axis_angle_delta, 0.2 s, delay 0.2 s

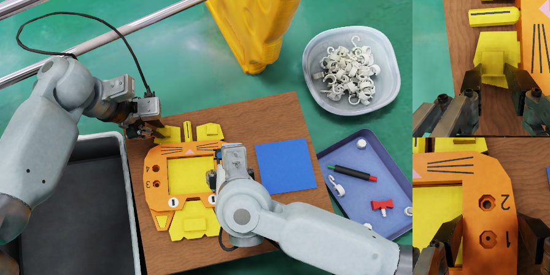R 403 -51 171, 47 -6 -88, -12 -99 0, 55. L 526 78 174, -8 -50 -86, -99 13 1, 23. Camera 114 61 1193, 35 -8 -94, -21 -98 0

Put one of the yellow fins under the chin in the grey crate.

right position: -0.2 0.2 0.0; rotation: 0.59 0.46 0.66 0.4; gripper: 4.0
left position: 2.1 0.2 0.3; rotation: 0.02 -0.99 -0.14 0.6; gripper: 0.9
